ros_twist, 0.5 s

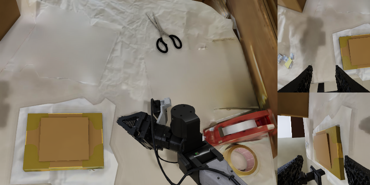R 257 -114 124, 44 76 -47, -11 -48 -87, 69. L 252 261 251, 45 -6 -89, -14 -99 0, 40. Camera 5 -12 857, 43 -18 -89, -8 -98 16

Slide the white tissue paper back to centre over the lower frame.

right_twist: {linear: {x: 0.037, y: -0.070, z: 0.069}, angular: {x: 0.05, y: 0.01, z: -0.30}}
right_gripper: {position: 0.070}
left_twist: {linear: {x: 0.000, y: 0.000, z: 0.000}, angular: {x: 0.00, y: 0.00, z: 0.00}}
left_gripper: {position: 0.040}
